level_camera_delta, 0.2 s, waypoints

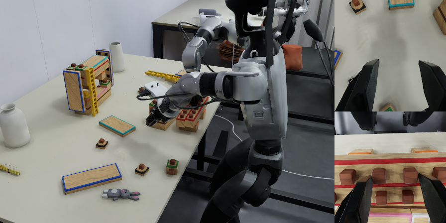R 106 556 1043, 14 99 -6, -39 0 -92, 45. L -39 507 842, -43 77 48, 74 -1 68, 42. Camera 638, 0 49 87, 100 0 0

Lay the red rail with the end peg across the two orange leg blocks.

R502511503501501498455 L500500500500500500499
